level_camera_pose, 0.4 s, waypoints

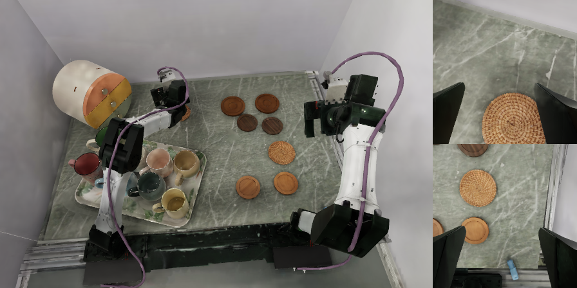R 321 662 441, -2 78 62, 99 -6 11, 92. L -221 836 720, -39 35 85, 91 1 41, 88. Camera 909, -2 87 50, 100 2 0
R580666360498578562599494511092 L445709430461535585591501541088

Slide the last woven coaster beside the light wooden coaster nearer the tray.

R580666360497578562599495511092 L446715431455539581588502548087
